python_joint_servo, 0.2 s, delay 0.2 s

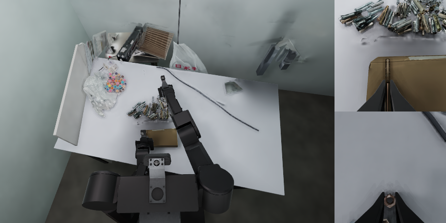R joints -49 -9 21 -31 -10 -3 40, 675 -19 19, 62 17 -76, 27 -96 0, 15. L joints -18 3 -24 122 -16 19 -60, 307 97 69, 75 0 -66, 0 -100 0, 7. Camera -5 -43 1144, 41 1 -91, -3 -100 -2
right.servo_j([-0.862, -0.158, 0.359, -0.546, -0.176, -0.050, 0.706])
right.gripper.move(0.015)
left.servo_j([-0.306, 0.057, -0.418, 2.135, -0.284, 0.324, -1.044])
left.gripper.move(0.007)

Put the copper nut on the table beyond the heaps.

right.servo_j([-0.880, -0.157, 0.355, -0.489, -0.184, -0.040, 0.668])
right.gripper.move(0.010)
left.servo_j([-0.296, 0.024, -0.446, 2.125, -0.272, 0.359, -1.040])
left.gripper.move(0.001)
